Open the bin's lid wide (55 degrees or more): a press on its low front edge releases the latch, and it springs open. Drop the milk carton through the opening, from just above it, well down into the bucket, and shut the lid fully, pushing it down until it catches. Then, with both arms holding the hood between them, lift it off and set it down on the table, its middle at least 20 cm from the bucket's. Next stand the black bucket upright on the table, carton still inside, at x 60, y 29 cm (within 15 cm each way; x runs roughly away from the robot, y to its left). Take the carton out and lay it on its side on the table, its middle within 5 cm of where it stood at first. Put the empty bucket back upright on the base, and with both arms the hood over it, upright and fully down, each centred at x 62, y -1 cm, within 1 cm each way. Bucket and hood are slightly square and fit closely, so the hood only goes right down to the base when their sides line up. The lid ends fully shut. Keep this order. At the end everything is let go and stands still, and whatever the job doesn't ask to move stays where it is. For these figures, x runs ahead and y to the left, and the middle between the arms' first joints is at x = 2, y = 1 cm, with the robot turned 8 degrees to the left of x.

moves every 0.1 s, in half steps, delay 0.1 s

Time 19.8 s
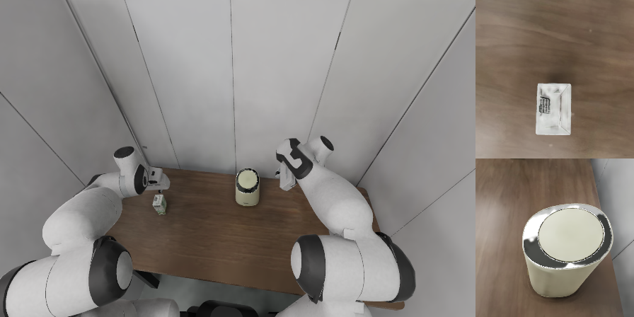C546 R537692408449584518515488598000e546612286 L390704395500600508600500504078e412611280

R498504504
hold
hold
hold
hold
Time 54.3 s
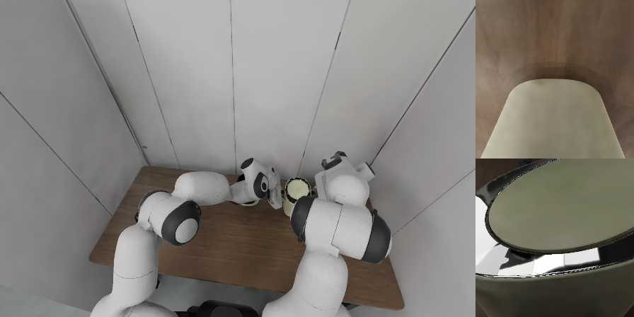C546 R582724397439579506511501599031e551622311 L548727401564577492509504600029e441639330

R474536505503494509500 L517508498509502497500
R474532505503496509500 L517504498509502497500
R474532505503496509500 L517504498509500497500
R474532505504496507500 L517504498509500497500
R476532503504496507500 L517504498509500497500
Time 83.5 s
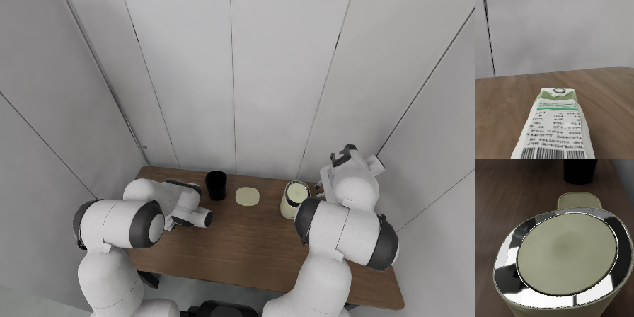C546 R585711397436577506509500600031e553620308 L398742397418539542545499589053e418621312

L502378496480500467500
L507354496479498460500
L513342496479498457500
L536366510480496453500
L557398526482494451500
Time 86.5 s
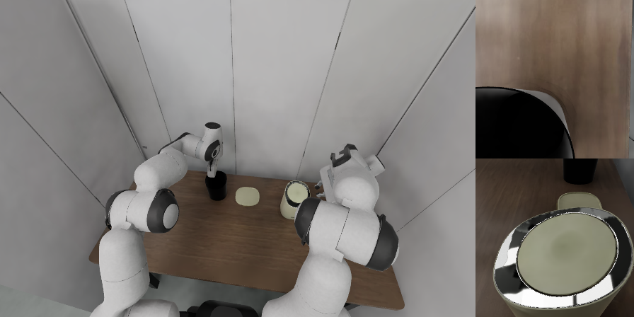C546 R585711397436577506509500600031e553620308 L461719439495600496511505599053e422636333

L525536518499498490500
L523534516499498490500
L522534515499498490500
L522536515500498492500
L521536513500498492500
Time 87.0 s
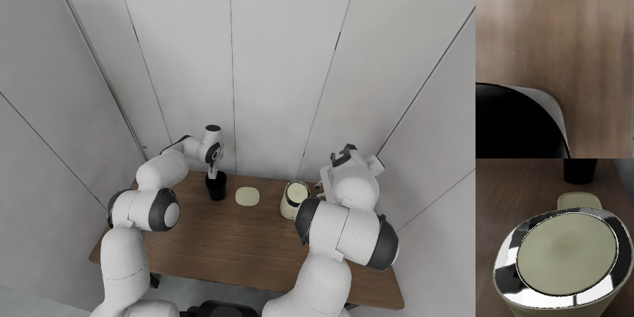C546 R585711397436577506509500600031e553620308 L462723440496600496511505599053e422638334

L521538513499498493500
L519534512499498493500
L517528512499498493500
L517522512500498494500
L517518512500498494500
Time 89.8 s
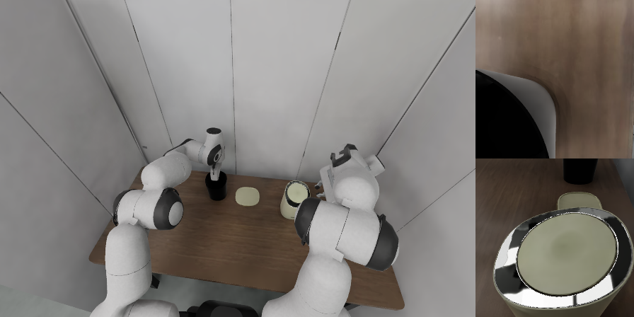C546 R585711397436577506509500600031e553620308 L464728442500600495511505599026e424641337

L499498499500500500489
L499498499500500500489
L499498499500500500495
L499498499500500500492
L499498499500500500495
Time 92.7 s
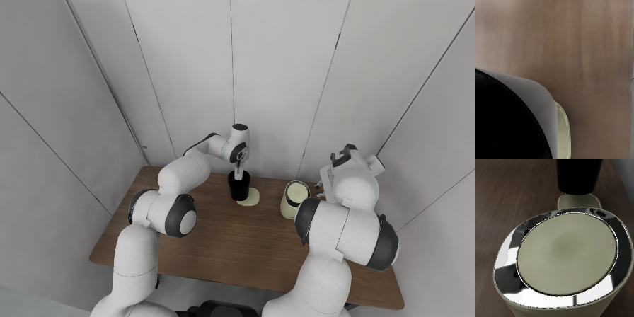C546 R585711397436577506509500600031e553620308 L498717433500600494513505599001e436642335

L549528517501492501500
L530536521503492503500
L520542522503492503500
L518542522503492503500
L516534520504492502500
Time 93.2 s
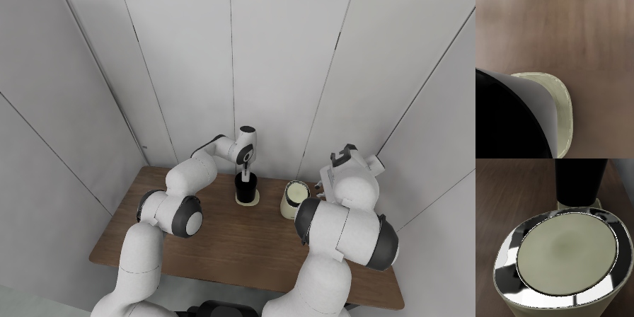C546 R585711397436577506509500600031e553620308 L504721432501600493512507599001e439646336

L518524522506492503500
L515516522506492503500
L515512522507494502500
L513512520507494502500
L512512522506494503500
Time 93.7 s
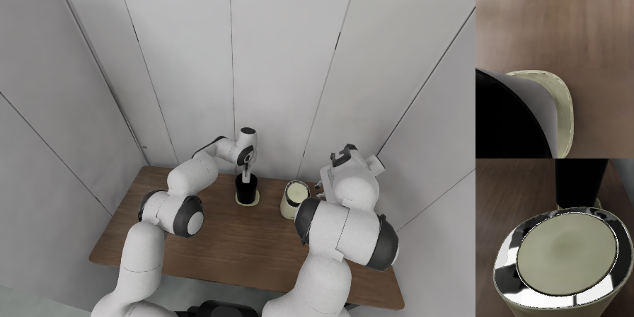C546 R585711397436577506509500600031e553620308 L504722432501600493512507599002e440648337

L512514519506494503500
L508518514506496503500
L504520510
L498520507
L496518504
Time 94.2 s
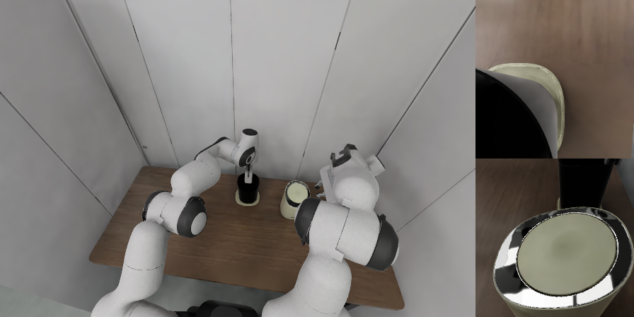C546 R585711397436577506509500600031e553620308 L507726434501600495509505599002e442650338

L494512503
L493506501
L494502500
L494502500
L494502500
L494502500
L494502500
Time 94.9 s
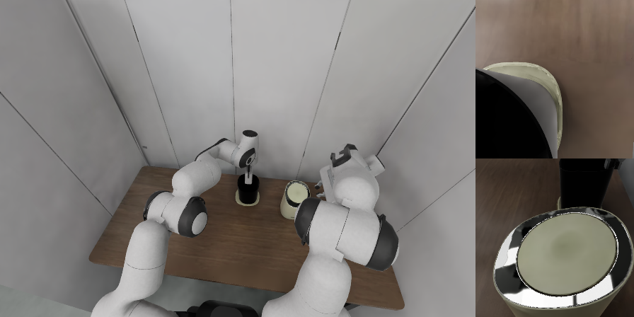C546 R585711397436577506509500600031e553620308 L506727435500600495509505599002e442651339

L496502498
L496502498
L497502497
L496502496
L496502496
L496502496
L496502496
L496502496499500501529
L496502496499500501529
L497500497497500500522
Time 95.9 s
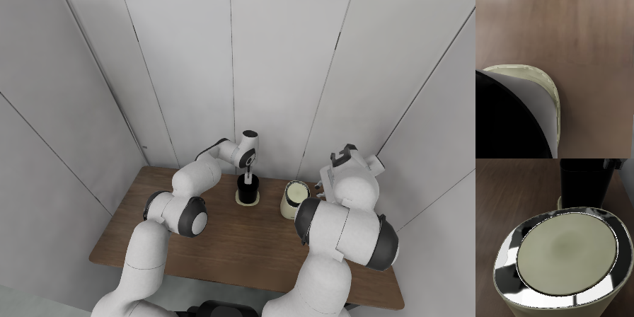C546 R585711397436577506509500600031e553620308 L506728435499600496509504599029e442651339

L499494499
L501490501
L503490500
L503490500
L503490500
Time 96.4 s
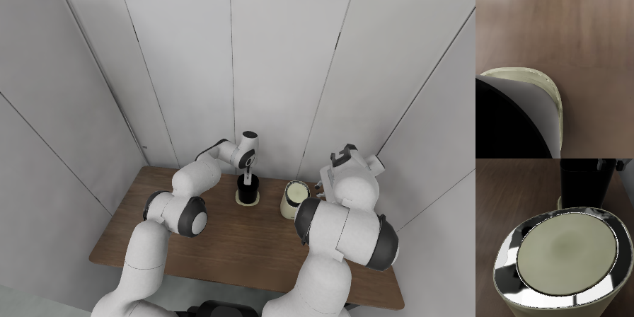C546 R585711397436577506509500600031e553620308 L505728435499600495509505599029e442651339

L504492499
L504496499
L503474497
L503450497
L507424493499500496500
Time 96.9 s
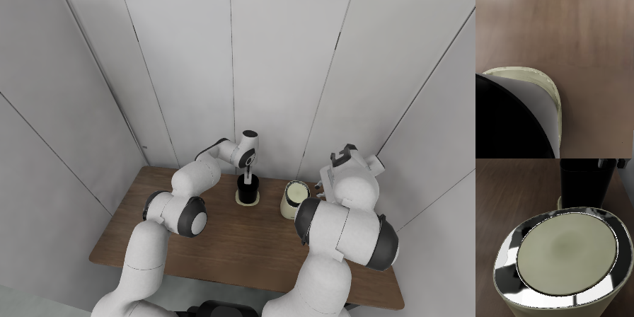C546 R585711397436577506509500600031e553620308 L506726435499600496509504599029e442649338

L515406486497500491500
L519402482498500489500
L537428463497500479500
L554456450497500470500
L560484441494500467500
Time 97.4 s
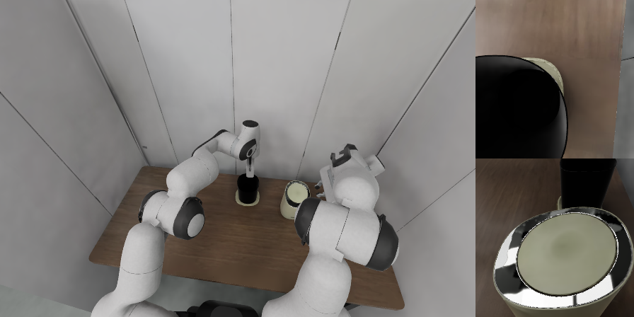C546 R585711397436577506509500600031e553620308 L511709432508600496509503600029e440644334

L563502433497502465500
L563508427496502463500
L556508431497502465500
L554504428499502463500
L554500428500502462500
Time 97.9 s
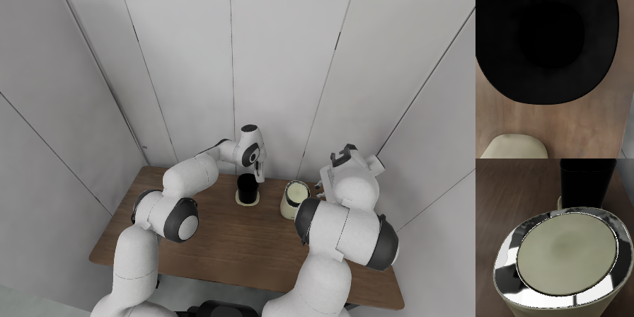C546 R585711397436577506509500600031e553620308 L526708421530595494508503600029e438638330

L549500432500502465500
L551500431501502466500
L554500428501502463500
L551502434501502466500
R497516503 L546524438501500469500
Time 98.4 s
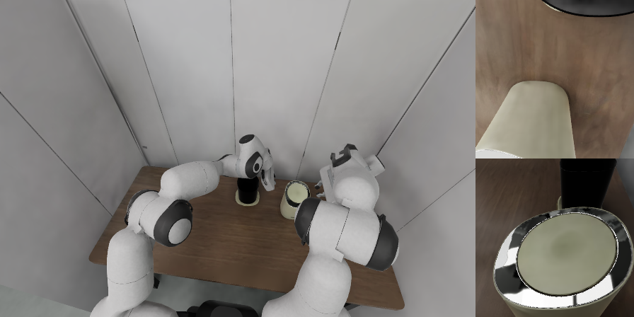C546 R585711397436577506509500600031e553620308 L539707409552585493509502600029e436634327

R496534504 L543544444502500470500
R496540507 L534550455501500475500
R496558507 L519570471501500483500
R497566508 L509580489502500490500
R498566507 L501582501502500493500
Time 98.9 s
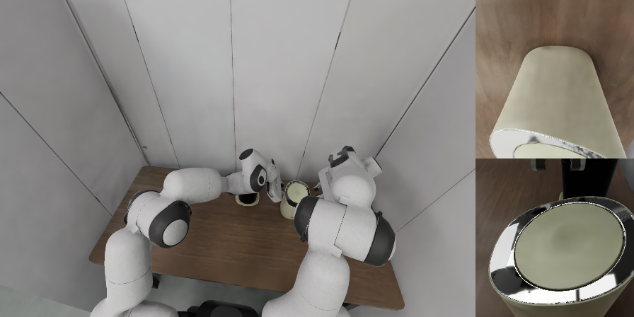C546 R585718397436576504509502600031e553622311 L546714401562578494509501600029e436634327

R498560504 L501578507502500493500
R499546501 L503564506
R497536500 L504552504
R499528499506502500500 L506544503
R499524499507502499500 L504536502
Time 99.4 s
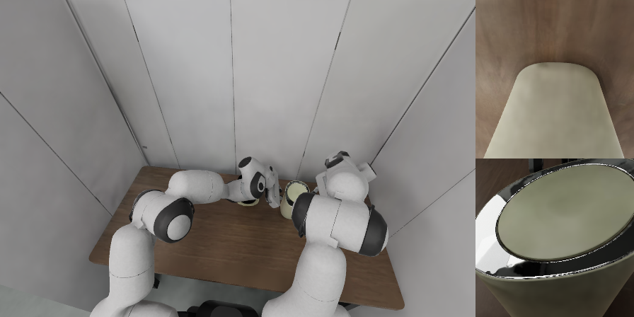C546 R585727398436577503508503600031e553625316 L545724401563577494509501600029e436638331

R499522499507502499500 L504534502
R496522498506502500500 L504534502
R496522498 L504534502
R496522498 L504536502
R497518500 L506532500
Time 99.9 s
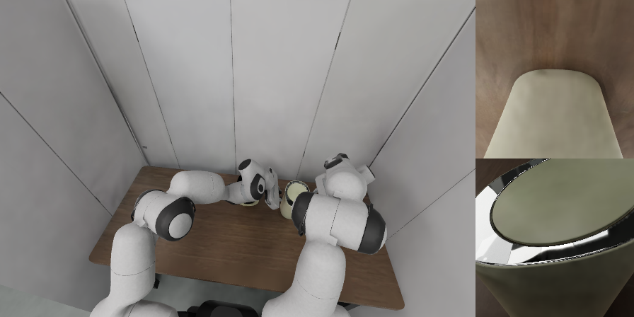C546 R585730398435576503508503600031e554626317 L545727401563577493509501600029e436640332

R497514500506502497500 L506526500
R497508500506502497500 L506522500
R497506500507502499500 L504518502
R496504498 L504516502
R497504497 L503516500
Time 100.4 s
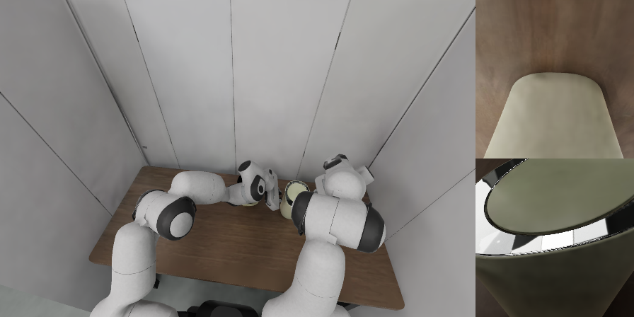C546 R585731398436577504508502600031e554626318 L546729401564576494509501600029e437641333

R497502497 L501512501
R496498496 L500508500
R497494497
R497492497
R497490497 L499496501
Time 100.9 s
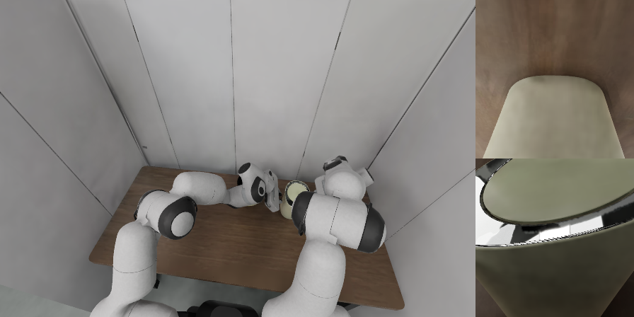C546 R585732398436577506509500600031e554626318 L546731401565576494509500600029e437642334

R499492499 L499496501
R499496499 L499496501
L499496501
L499496501
L500494500
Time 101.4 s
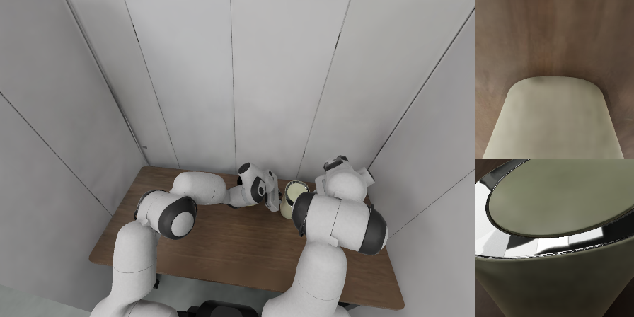C546 R584731398436576507509499600031e554625316 L546731401565576494509500600029e437642334

L500494500
L500494500
L500496500
hold
hold
hold
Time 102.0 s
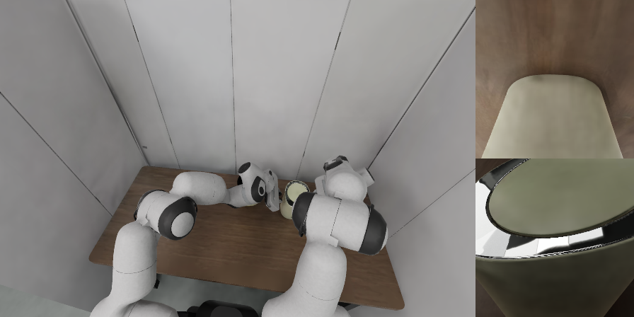C546 R584731398436576506509499600031e554625316 L546731401565576495509500600029e438642333

hold
R490502501497502500500 L508500500499504501500
R479502501497504500500 L518500499
R469502499497506500500 L527500500499508501500
R460500499497508500500 L533500500500508500500
R466496499499508499500 L525502504500506500500
R473490498500506500500 L518506505
R472490496 L517506503
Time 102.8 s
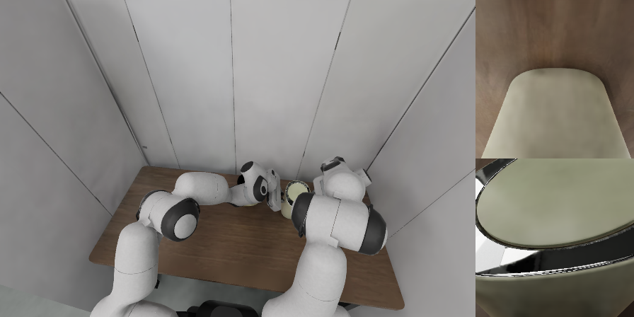C546 R582733398437577508511499599031e553625316 L548730401564577493511499599029e439642333

R473490498 L517506503
R472466499 L518482502
R472442499 L518458502
R472398499 L517416501
R472362496 L516378496
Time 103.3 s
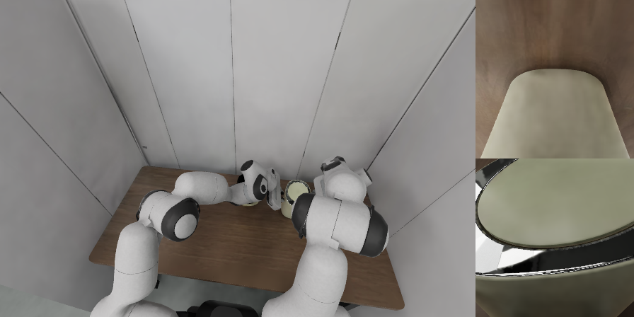C546 R582729399438578510513498599031e553623312 L549727402564576493512499599029e439640331

R471336492496498504500 L514348492
R469322490494498505500 L513334488
R466324490494496505500 L510332485
R465330492493496504500 L509338486
R445346502493494504500 L487354495
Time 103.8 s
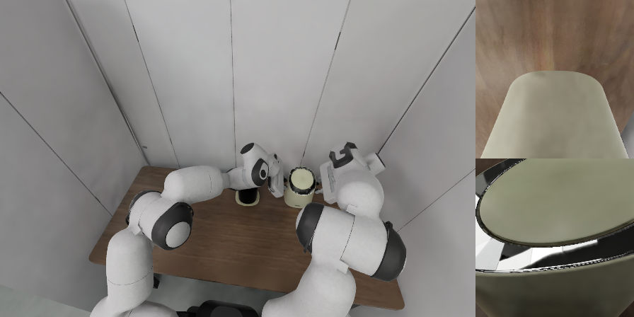C546 R582700398437577512515497599031e552617300 L548698403564576493514498599029e436632324

R422358513491494503500 L466368504496496501500
R402398523491492503500 L444406514494496503500
R386430530490492501500 L430440522494494503500
R383456530490492501500 L427464521493494501500
R410476521490492501500 L456484511493496498500
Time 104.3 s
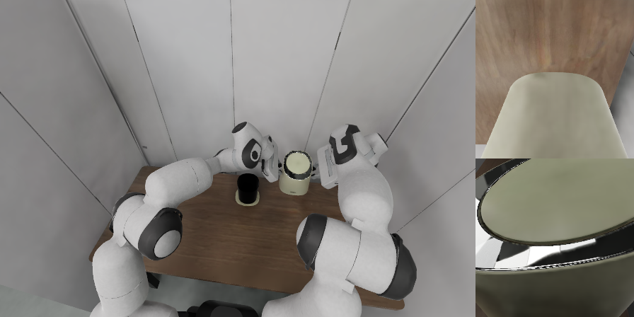C546 R570681403436576512515497599031e550614293 L536679407562578493513499599029e432625317

R412484519493492501500 L456490511
R409482522494494503500 L452494510497498497500
R394480527497494503500 L439492513
R407480524497494503500 L452494507
R401476526497496506500 L446494507
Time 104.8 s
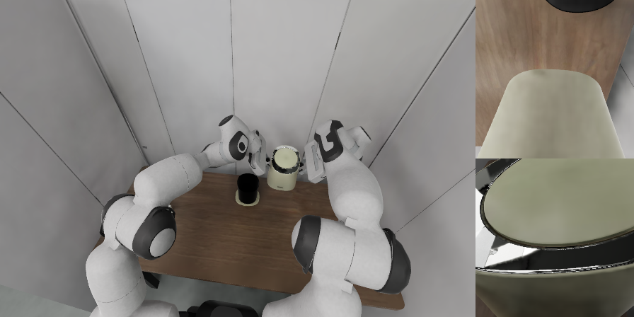C546 R558680407437577509512499599031e548614294 L524676413562578493511500599029e428624316

R397474527497496506500 L443494506
R390472531498496507500 L432494509499498499500
R406474525497496506500 L450498502
R403474528497496506500 L446498504
R400474530497496506500 L445498505499498499500
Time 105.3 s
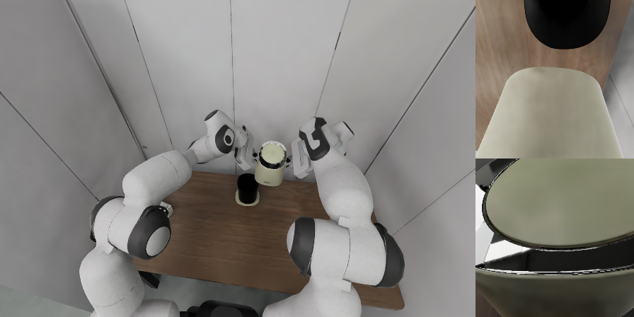C546 R544678412436576508511499599031e545614295 L510674418562578494510499599029e424622314

R391474536497496506500 L435496509
R408480531498496504500 L452498504
R404484535498496504500 L449500507499498499500
R401490540497496506500 L447502508
R397492542497496506500 L443502509497498500500
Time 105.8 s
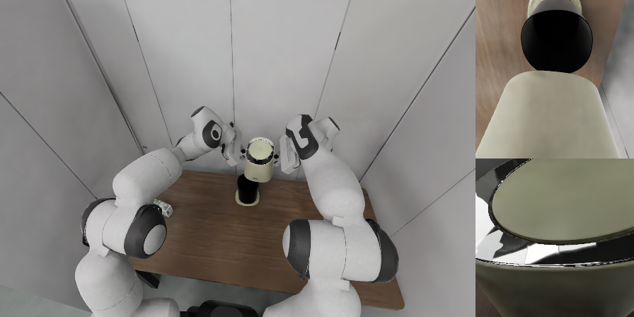C546 R531675416435576508510498599031e543614296 L497672422561579495509499600029e421621313

R408516539496496504500 L453524505
R425534534497496503500 L472540502
R447534525 L493542496
R463536518 L509548489
R471532513 L516548491
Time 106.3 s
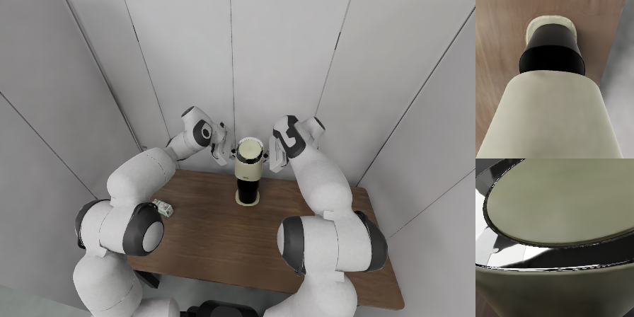C546 R522680420435576507510499600031e541615299 L488676424560580495509500600029e419621313

R474530508 L519548494
R474522505500496506500 L517540498
R476518503501496504500 L518538499
R477516505501496504500 L518536499
R477516505501496504500 L518536499
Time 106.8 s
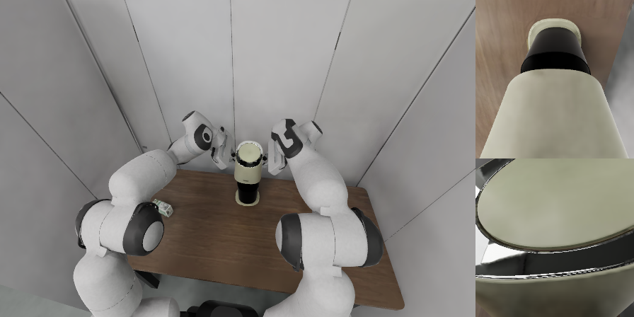C546 R522685420435575506511501599031e541616301 L488681423560580494509500600029e419621314

R477518505501494504500 L518536499
R477520505501494504500 L520538498
R477518505503494503500 L520534498
R477514505503496503500 L520528498
R477508505 L518522499
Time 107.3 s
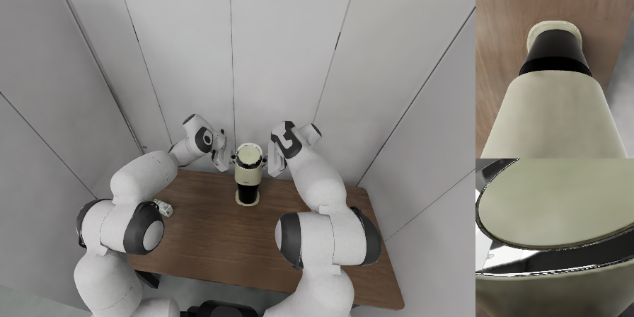C546 R522688420435575506510501599031e541616302 L488684423560580494509500600029e419622314

R477502505501496504500 L518518499
R477500505501496504500 L518516499
R477498505501494504500 L520514498
R476498503501494504500 L520510498
R476498503501494504500 L520506498
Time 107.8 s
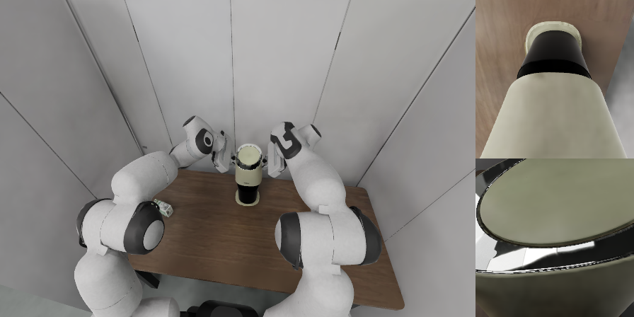C546 R522688420435575507510500599031e541617302 L488686423560580495509500600029e419622314

R476498503501496504500 L520502498
R476498503 L520502498
R476498503 L520502498
R476498503 L520502498
R477498502 L520502498
R477498502 L520502498
R477498502 L520502498
R477498502 L520502498
R476510509498492504500 L518514499500496497500
R474522513500490506500 L518524502499494499500
R474534513500490506500 L518536502499494499500
R476542512500490506500 L520542501
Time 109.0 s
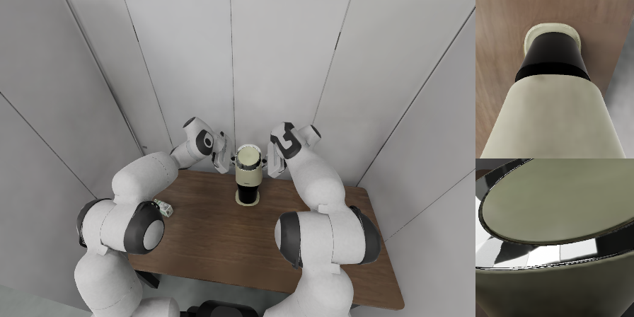C546 R521690421434575506509500600031e540617304 L487688424560580496507500600029e419622315

R477542510498492504500 L520544501
R477540508498492504500 L521544499
R476538506498494504500 L521542499
R477538505500496506500 L521540499
R476538503500496506500 L521540499
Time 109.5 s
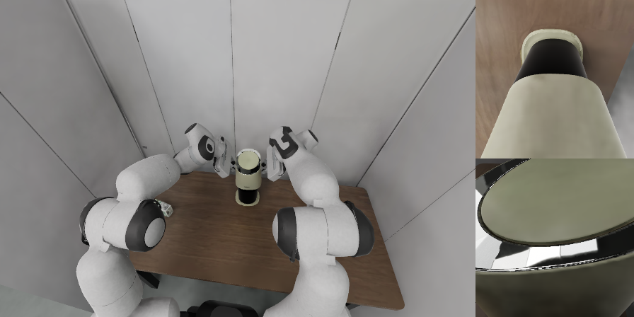C546 R522699422434575505507500600031e540619308 L487696424560580496506500600029e419623317

R477538502 L520542498
R476526501 L520530498
R476524501 L520528498
R474522502 L520526498
R474522502 L519524496
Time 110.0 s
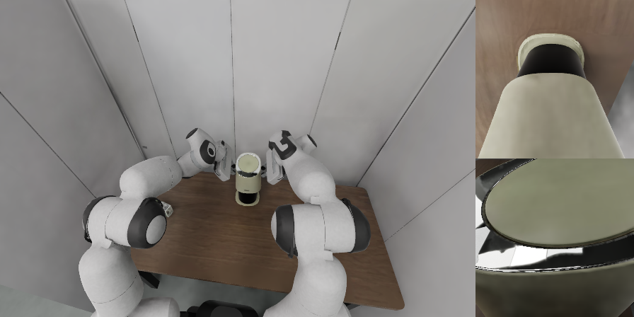C546 R522705422434575505507500600031e540620310 L488702424560580496506500600029e419624319

R474516502 L519518496
R474516502 L519516496
R474514502 L520516498
R476516503 L520518498
R477518502 L520520498
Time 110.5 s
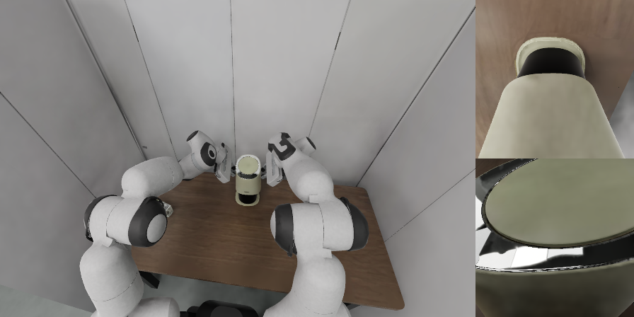C546 R522708422434575505507500600031e539621311 L488706424560580497506500600029e419625320

R474514502 L519516496
R474510502 L519512496
R474504502 L519506496
R474500502 L519502496
R474498502 L519500496
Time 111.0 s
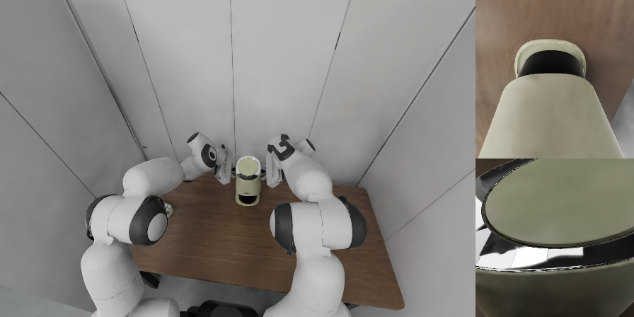C546 R522710422434575505507501600031e539621312 L488708424560580496505500600029e419626321

R474498502 L519500496
R474498502 L519500496
R474498502 L519500496
R474498502 L519500496
R474498502 L519500496
R474498502 L519500496
R474498502 L519500496
R474498502 L519500496
R474498502 L519500496
R473516498504496504500 L519516494503500497500
R475532493508496503500 L517534489509500497500
R474550489510496505500 L518552484510502499500
R474562486510496505500 L518562481510502499500
R472566488507496504500 L518566484507502499500
R473564492504496504500 L517562486
